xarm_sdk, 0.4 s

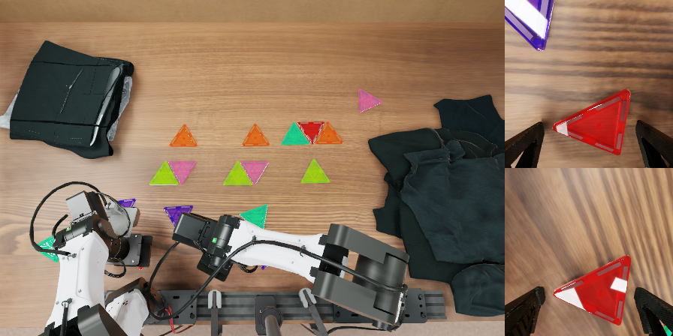R 127 93 15, 6 11 -99, 90 -44 0, 85. L 118 311 14, -1 -1 -100, -3 -100 1, 85. Camera 26 28 899, 32 0 -95, -1 -100 0
right.set_servo_cartesian([127.1, 93.3, 14.6, 179.9, -7.1, 63.7])
right.set_gripper_position(783)
left.set_servo_cartesian([118.3, 311.1, 13.8, 179.5, 0.4, -1.7])
left.set_gripper_position(783)

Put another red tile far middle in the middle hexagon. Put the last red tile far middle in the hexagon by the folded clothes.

right.set_servo_cartesian([126.9, 93.2, 16.7, 180.0, -7.2, 63.6])
right.set_gripper_position(522)
left.set_servo_cartesian([119.7, 311.6, 15.7, 179.6, 0.4, -1.2])
left.set_gripper_position(521)
